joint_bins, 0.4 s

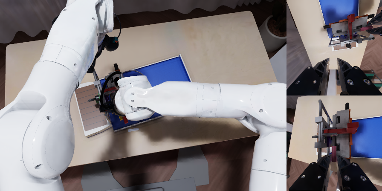R joints 0 -67 -7 -100 162 16 -64, 404 70 194, 21 29 -94, 16 -95 -25, 12. L joints -34 -92 68 -54 -64 21 -74, 544 148 294, 4 24 -97, -100 3 -3, 18. Camera 172 15 999, 31 -4 -95, -14 -99 0

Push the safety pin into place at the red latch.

123 128 133 131 125 131 125 0 128 128 128 128 128 128 128 56
